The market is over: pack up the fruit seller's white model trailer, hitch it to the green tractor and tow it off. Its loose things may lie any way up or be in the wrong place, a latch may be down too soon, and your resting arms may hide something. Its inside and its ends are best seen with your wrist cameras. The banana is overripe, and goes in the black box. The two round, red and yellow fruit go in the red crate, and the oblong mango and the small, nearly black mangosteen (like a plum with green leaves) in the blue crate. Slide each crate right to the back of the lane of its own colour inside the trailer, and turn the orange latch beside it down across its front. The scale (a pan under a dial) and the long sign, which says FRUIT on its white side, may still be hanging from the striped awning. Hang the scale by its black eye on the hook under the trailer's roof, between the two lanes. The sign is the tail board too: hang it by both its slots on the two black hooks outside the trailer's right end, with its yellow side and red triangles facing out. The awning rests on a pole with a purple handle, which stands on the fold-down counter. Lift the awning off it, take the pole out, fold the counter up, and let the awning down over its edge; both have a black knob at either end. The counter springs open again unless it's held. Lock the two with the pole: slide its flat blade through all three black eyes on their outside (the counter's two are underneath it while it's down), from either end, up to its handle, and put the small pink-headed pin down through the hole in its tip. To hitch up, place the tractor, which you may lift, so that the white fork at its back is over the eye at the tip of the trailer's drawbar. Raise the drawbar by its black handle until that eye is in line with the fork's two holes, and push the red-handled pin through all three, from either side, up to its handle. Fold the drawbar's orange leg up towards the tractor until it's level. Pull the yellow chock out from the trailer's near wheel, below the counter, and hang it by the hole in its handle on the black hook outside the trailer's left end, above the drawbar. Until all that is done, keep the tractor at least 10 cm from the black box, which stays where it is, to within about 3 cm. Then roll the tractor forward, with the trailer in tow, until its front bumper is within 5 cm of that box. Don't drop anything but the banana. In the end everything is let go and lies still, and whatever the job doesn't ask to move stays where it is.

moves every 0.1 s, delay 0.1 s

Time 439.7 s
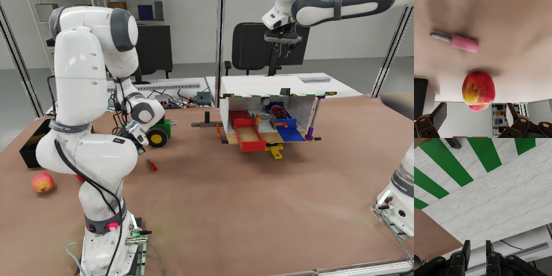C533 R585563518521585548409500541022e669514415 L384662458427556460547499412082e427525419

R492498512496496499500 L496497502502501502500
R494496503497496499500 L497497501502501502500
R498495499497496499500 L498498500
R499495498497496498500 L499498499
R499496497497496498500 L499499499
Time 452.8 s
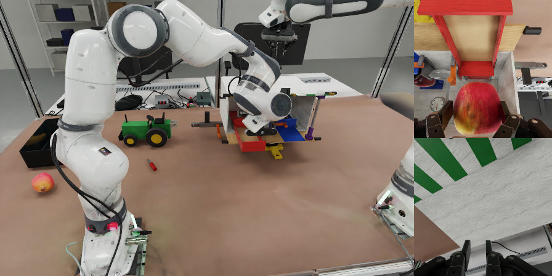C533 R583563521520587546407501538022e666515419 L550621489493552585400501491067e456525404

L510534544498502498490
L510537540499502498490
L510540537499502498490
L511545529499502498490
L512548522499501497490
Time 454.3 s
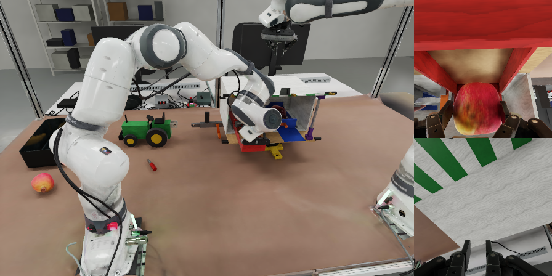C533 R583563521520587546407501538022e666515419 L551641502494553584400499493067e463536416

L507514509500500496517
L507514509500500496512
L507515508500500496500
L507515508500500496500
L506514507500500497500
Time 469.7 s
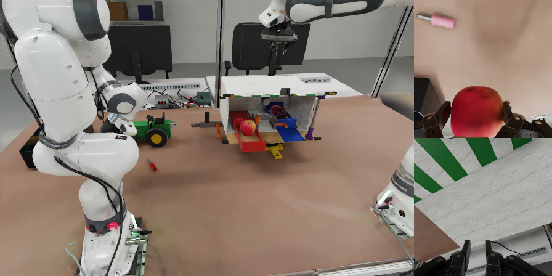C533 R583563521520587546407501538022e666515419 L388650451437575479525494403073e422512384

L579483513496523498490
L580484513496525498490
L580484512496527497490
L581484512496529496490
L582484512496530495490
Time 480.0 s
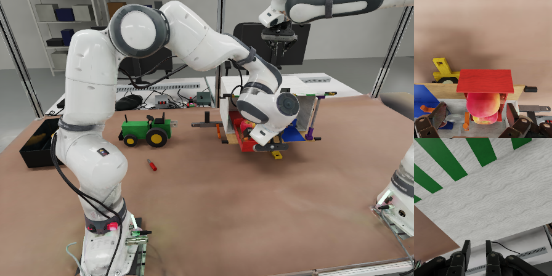C533 R583563521520587546407501538022e666515419 L557635460499574567400503495083e458524400

L499510484497495514479
L504514485497494520483
L509518488501491525465
L514523490504488527479
L514527492507485525464
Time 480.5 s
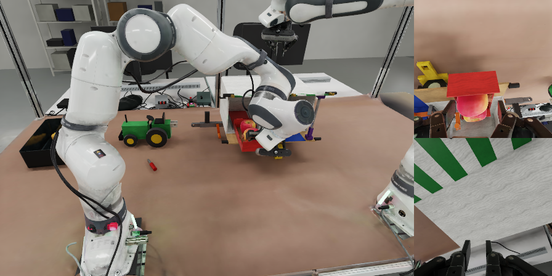C533 R583563521520587546407501538022e666515419 L554634456478567571402484485045e466529400

L512529496510484524479
L510525500510485519474
L508520502509487515488
L507514502505491509492
L505509503502494505500
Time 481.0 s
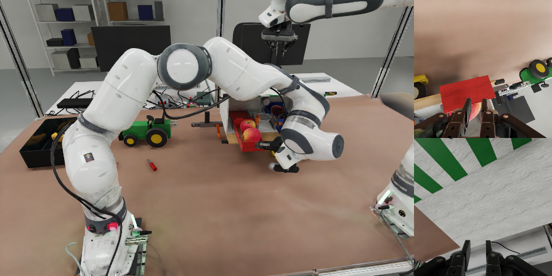C533 R583563521520587546407501538022e666515419 L556641454454548575411468467015e484545400

L503505503500496503500
L501502502499497503500
L500502501498497503500
L499504499498498503500
L499506499498498503500
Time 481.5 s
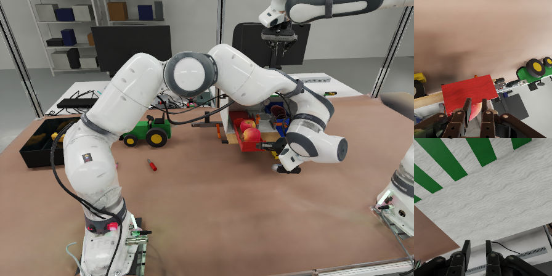C533 R583563521520587546407501538022e666515419 L557641455453547574412469464015e487549400

L499506498498498504500
L499506498498498504500
L499506498498498503500
L499507498498498503500
L499507498498498503500
L499507498498498503500
L498515506497498503500
L496524513497498504500
L495529523498498503500
L496531532498500502500
L498525539500503500500
L498518544501504499500
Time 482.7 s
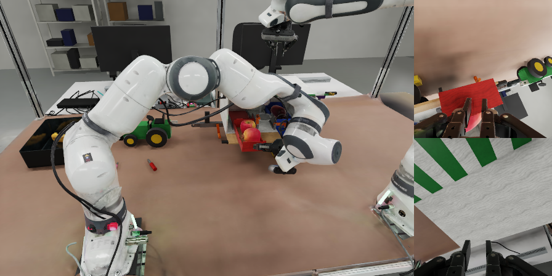C533 R583563521520587546407501538022e666515419 L555647463452545575413468464015e487552403

L498511546503506498500
L496508546504507498500
L494507545504508497500
L492506544505508497500
L491505544505509497500
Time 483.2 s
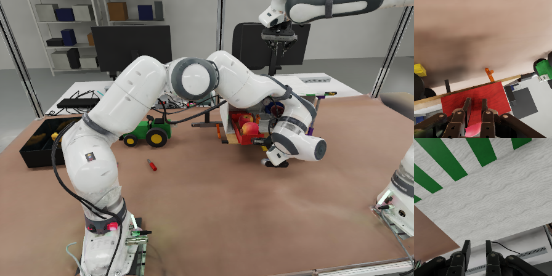C533 R583563521520587546407501538022e666515419 L556649481461541582409474469015e486553408

L490503544505509497500
L490502544505509497500
L489502544505508497500
L489502543504507498500
L490502543503505498500
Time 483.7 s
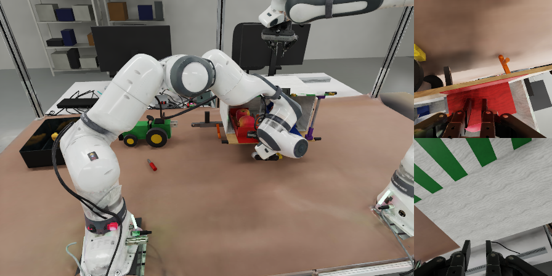C533 R583563521520587546407501538022e666515419 L555648499472535589405480477015e483552412

L491503537501503499500
L493503532
L496504525
L498504522
L500506520
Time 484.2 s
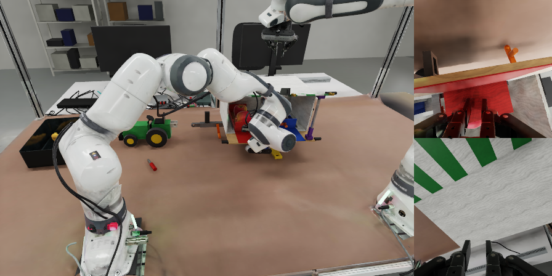C533 R583563521520587546407501538022e666515419 L552647510474533591404483479015e481552416

L500507520
L500508516
L501509512498501502500
L501510509497501502500
L502510507497501502500
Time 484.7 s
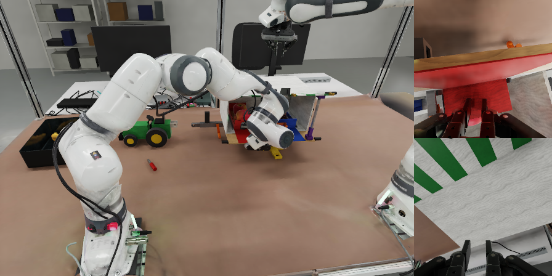C533 R583563521520587546407501538022e666515419 L552647514475533591404484479015e480553417

L502510507497501502500
L501509507498501502500
L501509507498501503500
L501509507498501503500
L501509507498501503500
L501509507498501503500
L501509507498500503500
L501509507
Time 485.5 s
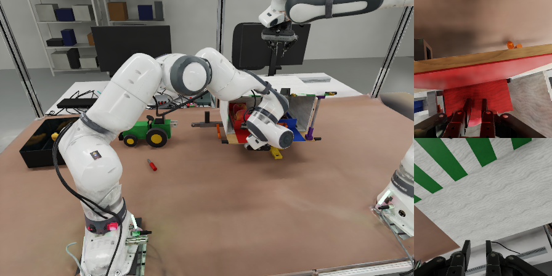C533 R583563521520587546407501538022e666515419 L552647514475533591404482480015e480553417

L501508507
L500507507
L500506507
L499505507
L499505507
L499505507
L499505507
L499505507
L499505507
L499505507
L499505507
L499505507
L500505496
L501505484
L502499471
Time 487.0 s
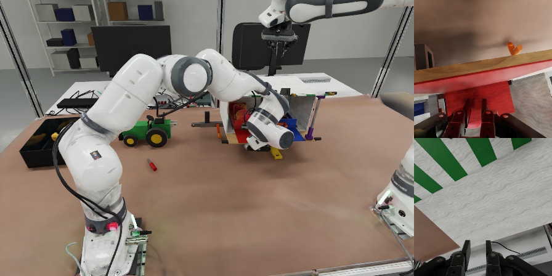C533 R583563521520587546407501538022e666515419 L553648514475534591404482480015e481553417

L503493458498498500500
L501487455498496497500
L497482456498494494500
L493482467498491486500
L490486478498488479500
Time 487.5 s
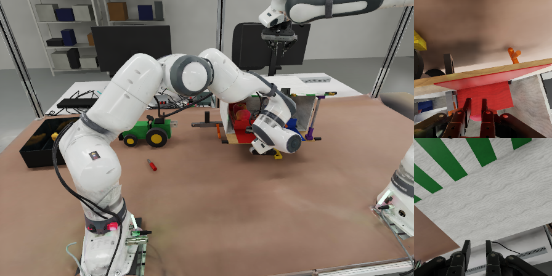C533 R583563521520587546407501538022e666515419 L557646503475536590403486479015e481551414

L489490485498485471500
L491494489498483465500
L493497490498483461500
L494497489499483459500
L495496488500483459500
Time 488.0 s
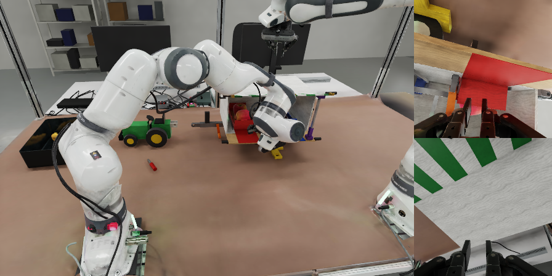C533 R583563521520587546407501538022e666515419 L558643502478546586411526463015e478547414

L495496486500483459500
L495495485501483459500
L495495485501483459500
L495495486502484459495
L496494487503484459495
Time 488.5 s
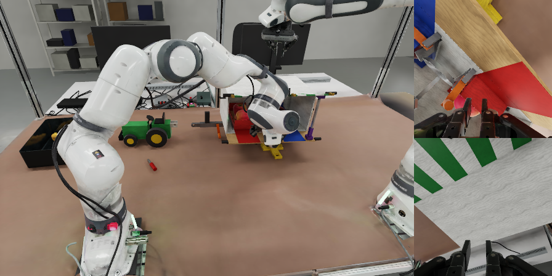C533 R583563521520587546407501538022e666515419 L560642502488553584445567450015e473543414

L497493489505485459494
L498492490507486459500
L498491490508487459500
L498491490508488459500
L498491491509489459500
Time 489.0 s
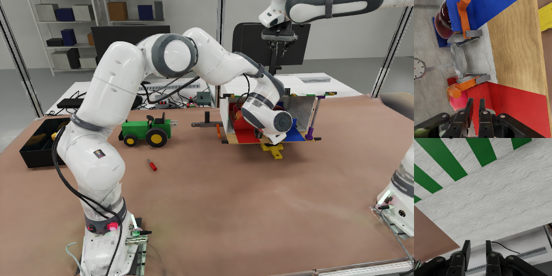C533 R583563521520587546407501538022e666515419 L563641501501549587496587451009e471540414

L498490492509489460500
L499489492510490459500
L500488492510490459500
L500487492511491459495
L501486492512492459495
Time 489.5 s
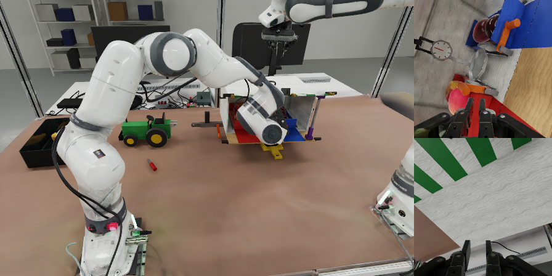C533 R583563521520587546407501538022e666515419 L565639501512535593547580463009e471539413

L503487492513493459494
L505488493513493459500
L508490494511493458500
L510492495509493458500
L513492496504490458497
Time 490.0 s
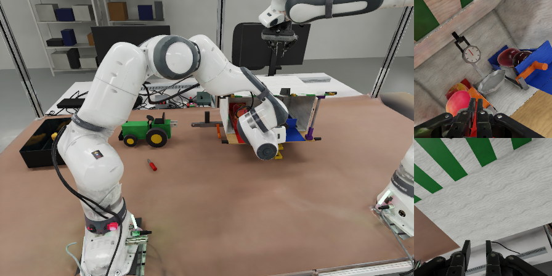C533 R583563521520587546407501538022e666515419 L567635500517514598585549478003e474541412

L516491498500486459497
L517491499496482464497
L514494499493478469500
L510498498492479476500
L507501497493481481500
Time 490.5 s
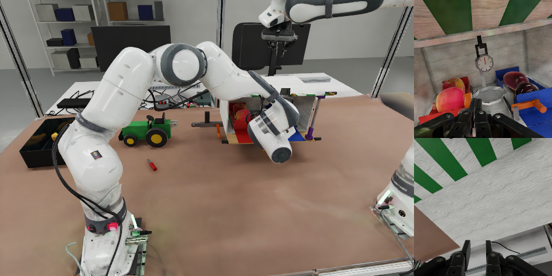C533 R583563521520587546407501538022e666515419 L573631500504513599600509495000e478546413

L502505497495487488500
L499506496497491493500
L497506496498494495500
L496505494498495496500
L496503493498495497500
